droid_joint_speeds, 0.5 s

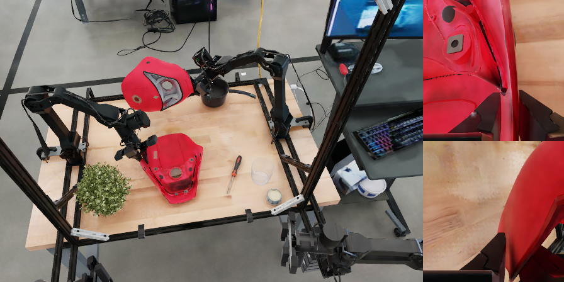R joints -37 102 65 -8 -40 -103, 186 -41 147, -19 81 -56, 21 59 78, 6. L joints -6 83 45 -25 24 81, -110 152 88, -46 -36 -82, -5 93 -38, 7. Camera -888 5 1172, 61 -10 -79, -16 -99 0

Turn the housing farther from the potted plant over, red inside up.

[0.01, -0.12, -0.19, 0.38, 0.20, -0.43, 1.00, 0.00, 0.00, 0.00, 0.00, 0.00, 0.00, 1.00]
